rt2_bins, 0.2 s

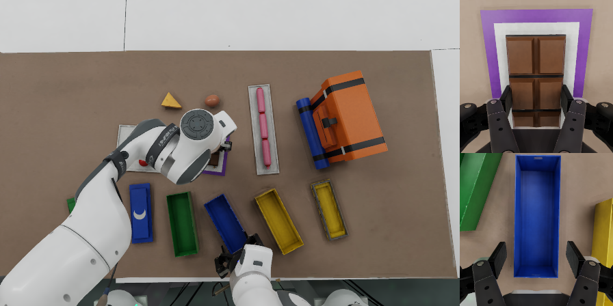R 280 -17 94, 30 17 -94, 50 -87 0, 75. L 576 59 14, 0 -1 -100, -15 -99 1, 58. Camera 450 -11 870, 12 1 -99, -1 -100 -1

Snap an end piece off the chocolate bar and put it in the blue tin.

0 128 128 128 128 128 128 33 128 128 139 129 129 137 203
